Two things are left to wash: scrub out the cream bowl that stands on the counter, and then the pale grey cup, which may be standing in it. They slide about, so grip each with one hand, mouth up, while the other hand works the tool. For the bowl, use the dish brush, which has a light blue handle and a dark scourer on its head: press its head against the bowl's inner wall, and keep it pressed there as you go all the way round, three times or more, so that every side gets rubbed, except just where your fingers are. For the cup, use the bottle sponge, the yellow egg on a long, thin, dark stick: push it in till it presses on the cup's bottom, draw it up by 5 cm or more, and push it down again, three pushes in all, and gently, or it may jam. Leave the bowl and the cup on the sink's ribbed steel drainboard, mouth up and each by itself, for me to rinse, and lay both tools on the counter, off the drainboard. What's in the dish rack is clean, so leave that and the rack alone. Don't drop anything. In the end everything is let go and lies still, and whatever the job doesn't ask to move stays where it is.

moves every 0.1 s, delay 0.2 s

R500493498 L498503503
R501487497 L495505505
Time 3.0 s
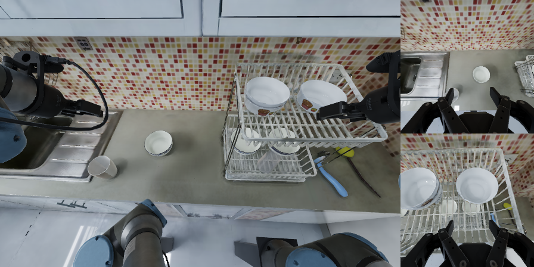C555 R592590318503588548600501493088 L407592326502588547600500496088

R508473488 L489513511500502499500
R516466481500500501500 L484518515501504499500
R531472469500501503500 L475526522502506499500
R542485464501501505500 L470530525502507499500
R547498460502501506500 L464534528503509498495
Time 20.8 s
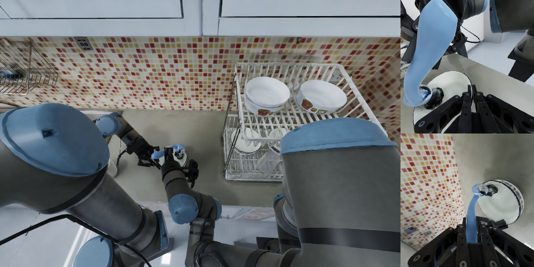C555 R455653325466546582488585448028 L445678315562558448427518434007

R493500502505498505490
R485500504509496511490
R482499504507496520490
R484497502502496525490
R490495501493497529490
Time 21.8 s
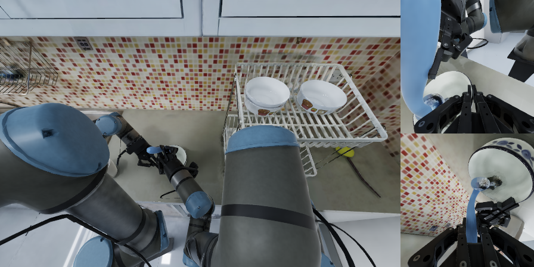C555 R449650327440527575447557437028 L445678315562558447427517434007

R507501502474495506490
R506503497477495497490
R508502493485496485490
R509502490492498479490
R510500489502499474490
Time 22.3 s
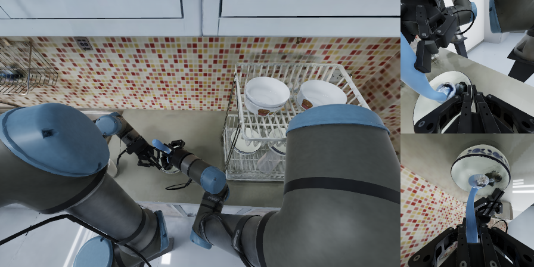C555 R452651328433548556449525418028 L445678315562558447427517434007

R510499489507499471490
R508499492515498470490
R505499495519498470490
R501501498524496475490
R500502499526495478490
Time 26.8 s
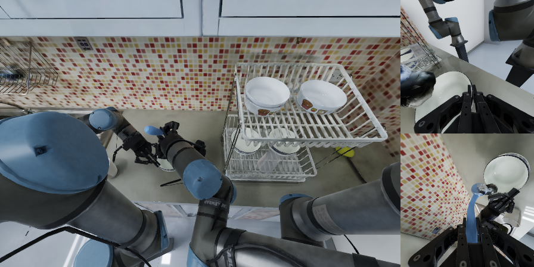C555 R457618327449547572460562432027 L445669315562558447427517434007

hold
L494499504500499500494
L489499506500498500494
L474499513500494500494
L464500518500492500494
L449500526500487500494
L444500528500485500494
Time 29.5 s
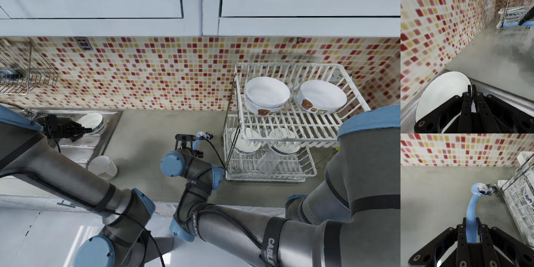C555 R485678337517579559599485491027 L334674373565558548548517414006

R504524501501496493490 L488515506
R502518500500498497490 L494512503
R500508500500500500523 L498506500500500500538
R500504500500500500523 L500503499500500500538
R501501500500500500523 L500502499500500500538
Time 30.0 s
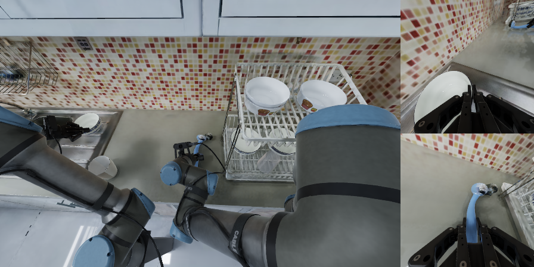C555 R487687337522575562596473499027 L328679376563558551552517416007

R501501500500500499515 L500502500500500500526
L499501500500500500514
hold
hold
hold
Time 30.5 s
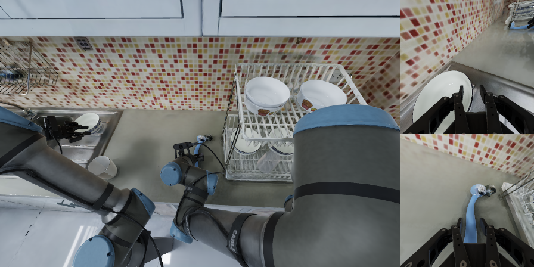C555 R487688337523575562596472499050 L328679376563558551552517416044

R500493499 L499498499
R499486498 L498495498
R499469488498497500500 L496488495
R499459478495494499500 L495481493
R504460456490486497500 L498474486498502500500
R509469442486481495500 L502471481497503500500
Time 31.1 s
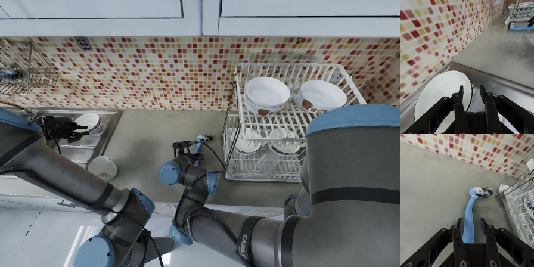C555 R487679334521577561596472502050 L327676374563558551552517416044

R516480432483477494500 L511469473495505500500
R521486432482476494500 L518471468495506501500
R528493434482475494500 L525474464493508501500
R533495436482474494500 L527477464493508501500
R540497441482474495500 L529479464492508500500
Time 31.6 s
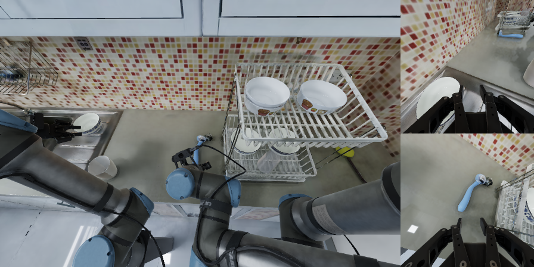C555 R494669305510589545585469542050 L332664362567562541545511411044

R544498445482474496500 L530480464493508500500
R550499451482474497500 L531481463492509500500
R554499456483475498500 L531482464492509500500
R560497464483477501500 L532484464492508500500
R564495469484479503500 L534486465493507500500
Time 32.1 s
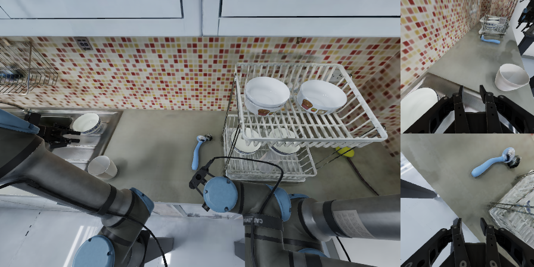C555 R515668280502598520558483580050 L345655345571566523532499405044

R567493477486482506493 L533489466495506501500
R568492481488485508493 L532492468495506501500
R566491488493492510490 L529496473497504500500
R563491492496497510500 L526500478497503500500
R558492497500504509495 L520505485499501500494
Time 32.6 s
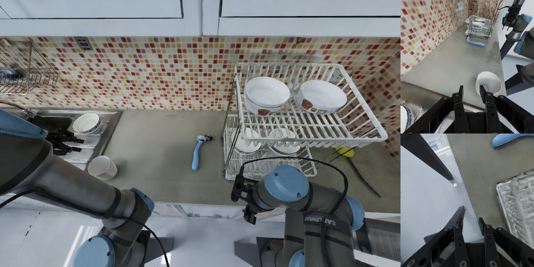C555 R545665269490599498535505594043 L359651330573568510523490403044

R556493500502508508500 L516507490499501500494
R553494502504513505495 L510507495500500500493
R553495503505516503500 L506506498
R552495503505519501500 L503503500
R552493504506520501500 L502501500
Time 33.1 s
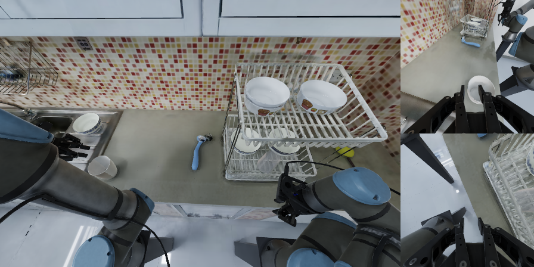C555 R571662269480598504547506588035 L366654325573568508521489403037

R552492502504521500500
R553492501503522500500
R554491501502523500500
R555491501502524500500
R558490504501523502500
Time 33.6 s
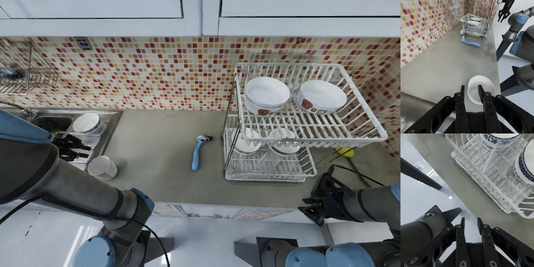C555 R598659270484597518577500564035 L366654325573568509522489403037

R560491505501523503500
R565493510501522505500
R567496511501521505500
R570500514500518505500
R571503515500516504500
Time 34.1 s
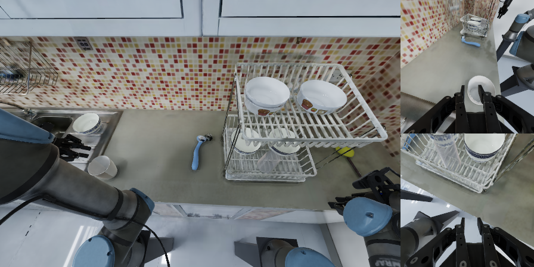C555 R624656273486596524593504536035 L366654325573568509522489403037

R572507518500513503500
R572509519499511502500
R571511522498508501500
R571512524497506499500
R569513530496504498500
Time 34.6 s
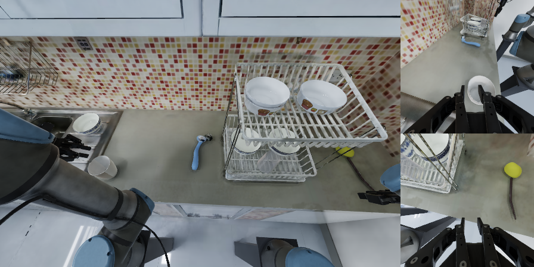C555 R657659280487596526598509516035 L366654325573568509522489403037

R568514534494503496500
R561517540494502495500
R557520543493500494500
R542523539495499495500
R531526533495499496500
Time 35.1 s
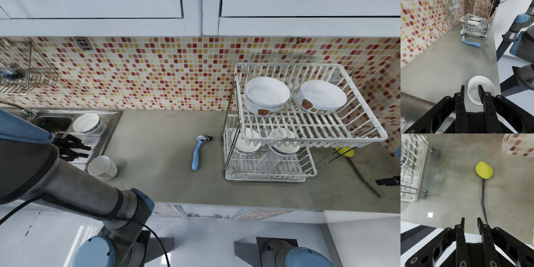C555 R687666296494598518599504511035 L366654325573568509522489403037

R514523519498500498500
R508518511
R501509503
R500505501
hold
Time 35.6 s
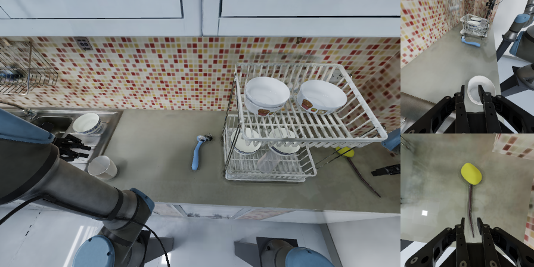C555 R695675305498599514599500512035 L366654325573568509522489403037

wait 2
R499507501 L502506501
R500513501 L504511502
R500527501 L508523504
R500535502 L511531505
R499536501 L512532504
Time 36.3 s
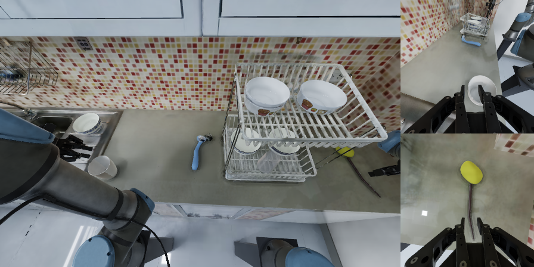C555 R695679305498599514599501512035 L368658326572568509522489403037

R499530502 L511526503
R499520501 L507518501
R499514501 L505512501
R500506500499501500466 L502506500500500500463
R500503500499501500466 L501502500500500500463
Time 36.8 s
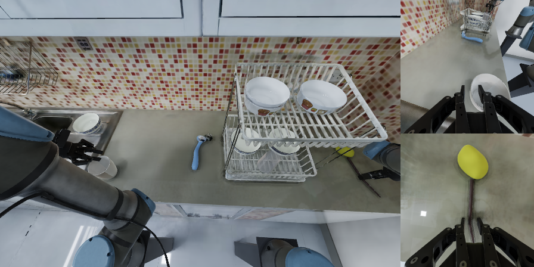C555 R695692306498599514599501512035 L372668327573568509522489403037

R500500500500500500466 L500501500500500500464
R500499500500500500483 L500500500500500500479
R500497494500500500494 L500495500500500500493
R500495486500500500495 L501490500500500500494
R500494470500500499495 L514484502500497500494
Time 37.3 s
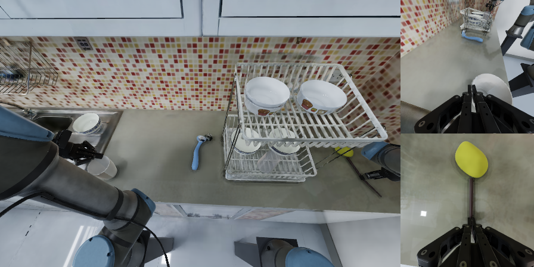C555 R695693305498599513599501511005 L372669327573568509522490403006

R499496459500500500495 L527482505500495500494
R499497447 L547486508500491500494
R499498442 L556492510500489500494
R498499439 L561497510500488500494
R499500439 L558499510500488500494
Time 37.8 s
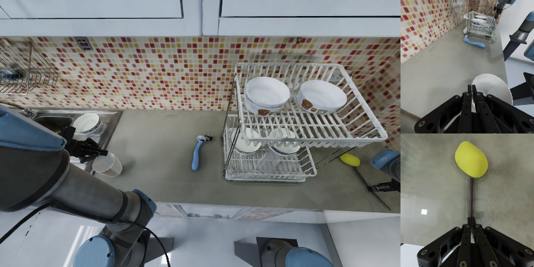C555 R694691286497599513599501511005 L387663329571568516531489405006

R499501444 L550503508500490500494
R499502449 L544505507500492500494
R499502464 L529511505500495500494
R499501474 L519516504500496500494
R500499488501500499523 L507516501
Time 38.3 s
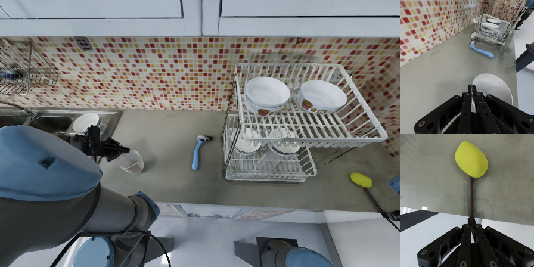C555 R693692262497599513599501511005 L409664333568568526544489411006

R500499495501500499523 L504512500
R500499500500500500523 L500505500
R500499500500500500512 L500503500
hold
hold
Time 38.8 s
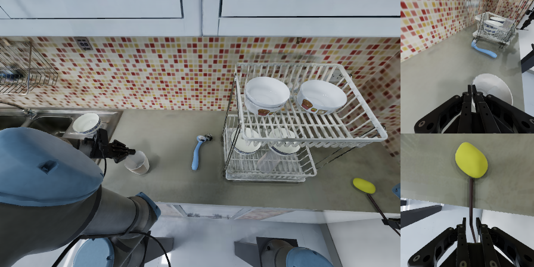C555 R693692259498599514599501511028 L411669333568568527546489412006

hold
hold
R500501502508499501500
R500503503515499502500
R500506504527499504500
R499508505534499505500
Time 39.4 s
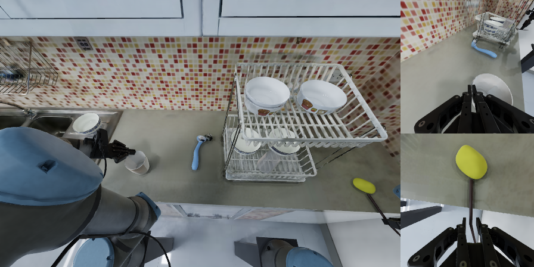C555 R693692260497597522599500512029 L411669333568568527546489412006

R499507504532499505500
R499506504526499504500
R500503502513500502472
R501501500506500500472
R500500500500500500473
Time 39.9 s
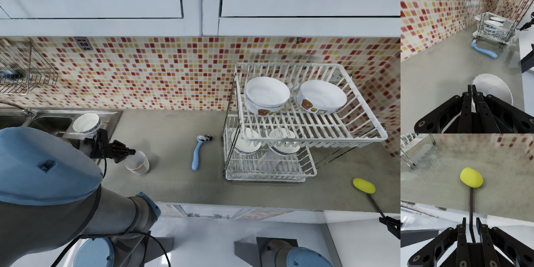C555 R693695261491579561599501513028 L411669333568568527546489412006

R500500500500500500489
R500492500500500500495
R500484500500500500495
R500472500500500500495
R501465500
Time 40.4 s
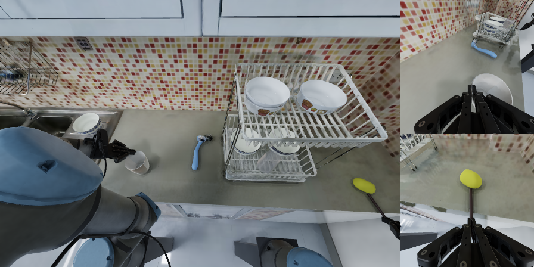C555 R693692261491579561599501513006 L411669333568568527546489412006

R501467500
R500474500
R500487500
R501494500
hold
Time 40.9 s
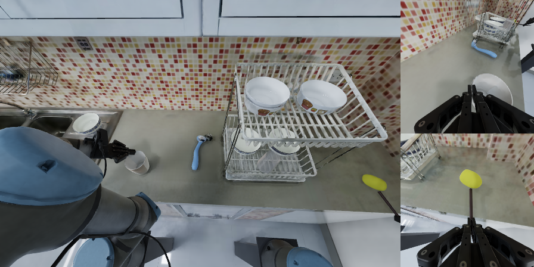C555 R693680261492579561599500513006 L411669333568568527546489412006

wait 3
R494499499498497499495
R488497497496494497495
R471491495492487493495
R460487493489481491495
R445481492488475490495
